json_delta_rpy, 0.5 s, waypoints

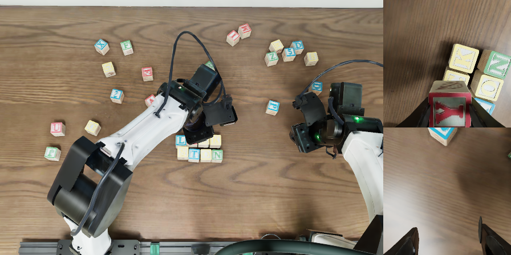R 293 -260 104, 30 13 -95, 37 -93 -1, 50. L 306 -7 90, 7 -27 -96, -96 -27 1, 29. Camera 24 36 911, 33 -2 -94, 0 -100 2

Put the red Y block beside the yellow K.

{"right": {"position": {"x": -3.3, "y": -21.4, "z": 5.6}, "rotation": {"roll": -0.2, "pitch": 0.0, "yaw": -13.9}, "grip": 0.52}, "left": {"position": {"x": -3.6, "y": -13.3, "z": -6.9}, "rotation": {"roll": -0.6, "pitch": 0.9, "yaw": -14.3}, "grip": 0.24}}
